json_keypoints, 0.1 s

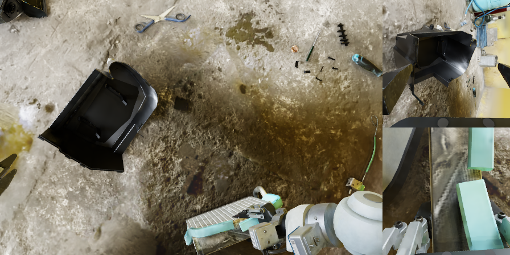R 169 -185 186, -15 47 -87, 95 31 0, 44. L 320 297 268, 80 -41 -44, 28 -39 87, 100. Camera 306 8 878, 14 -11 -98, -1 -99 11
{"right": {"points": [187.0, -241.8, 289.9, 138.2, -194.7, 185.9, 199.3, -174.9, 186.0]}, "left": {"points": [224.3, 346.1, 321.4, 337.1, 273.3, 320.9, 302.8, 320.4, 215.6]}}

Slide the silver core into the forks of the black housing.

{"right": {"points": [188.0, -240.5, 293.0, 160.3, -186.3, 189.1, 179.3, -180.1, 189.2]}, "left": {"points": [224.2, 345.9, 321.3, 337.3, 273.1, 321.4, 302.7, 320.6, 215.1]}}
